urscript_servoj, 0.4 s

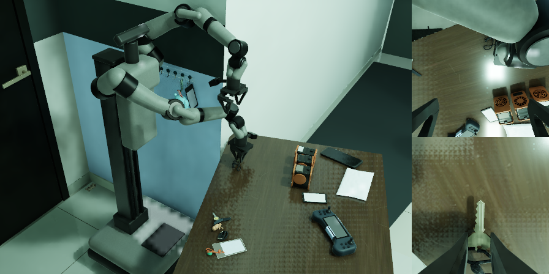R joints -32 -36 -62 -40 -41 67 -66, 414 202 25, -2 -1 -100, 100 -9 -1, 22. L joints -124 21 -122 -65 -8 -67 -23, 403 139 335, 2 -2 -100, 1 100 -2, 89. Camera 1193 -1201 1244, -47 68 -56, 82 57 0
servoj([-0.5603, -0.6199, -1.0880, -0.6976, -0.7133, 1.1718, -1.1445]) # right
rq_move(193) # right
servoj([-2.1624, 0.3729, -2.1345, -1.1423, -0.1404, -1.1712, -0.4086]) # left
rq_move(2) # left

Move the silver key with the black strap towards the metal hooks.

servoj([-0.4406, -0.7791, -0.9171, -0.5104, -0.9719, 1.0835, -1.0961]) # right
rq_move(228) # right
